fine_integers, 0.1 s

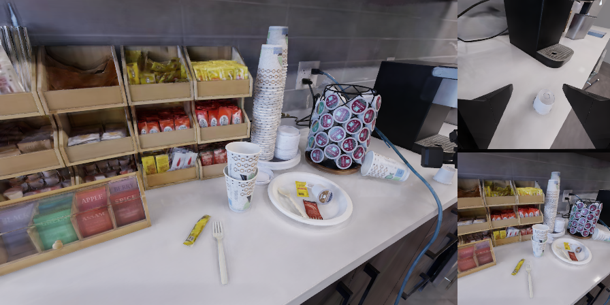R 351 -344 84, 63 -63 -45, -66 -74 11, 85. Camera 99 537 417, 80 -38 -47, -43 -90 2
35141,-34387,8450,22122,-7608,12996,8476

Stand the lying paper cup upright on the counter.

36636,-31487,10393,23140,-5172,11698,8600
